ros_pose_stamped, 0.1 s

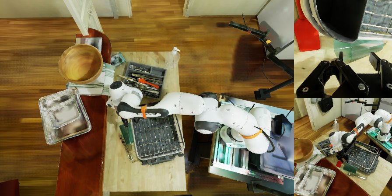R 750 127 115, -16 41 -90, -55 72 43, 55. Camera 565 249 1239, 7 -28 -96, -97 -26 0
pose: {position: {x: 0.7500, y: 0.1269, z: 0.1146}, orientation: {x: 0.299, y: -0.927, z: -0.228, w: 0.013}}
gripper: {position: 0.0548}

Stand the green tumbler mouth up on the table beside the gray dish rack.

pose: {position: {x: 0.7449, y: 0.1424, z: 0.0975}, orientation: {x: 0.281, y: -0.929, z: -0.241, w: 0.018}}
gripper: {position: 0.0567}
